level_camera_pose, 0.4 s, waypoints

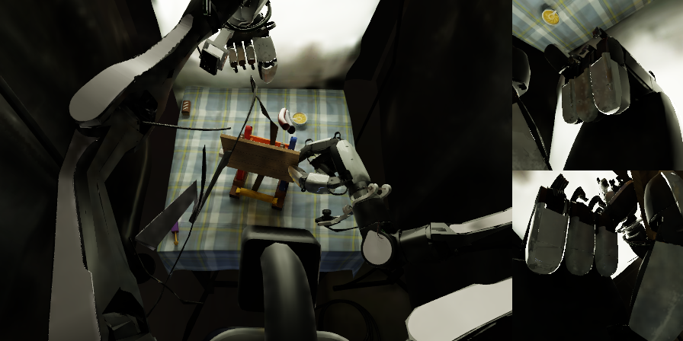R 82 573 349, -94 -19 28, -29 2 -96, 8, tips 45 89 65, 45 55 69, 24 75 6, 38 73 -9, 50 73 -26. L 25 518 540, 72 66 -21, -28 55 79, 18, tips 39 -94 71, 39 -49 73, 23 -73 11, 38 -73 -4, 48 -73 -18. Camera 755, 1 86 50, 100 -1 0
R520643337406481528471502404008t500500500i500500500m500500500r500500500l500500500 L506629385572566479472555579018t500500500i500500500m500500500r500500500l500500500

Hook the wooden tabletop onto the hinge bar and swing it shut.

R520644337406481528471501404012t500499500 L506629385572566480472555579024t500501500i500499500
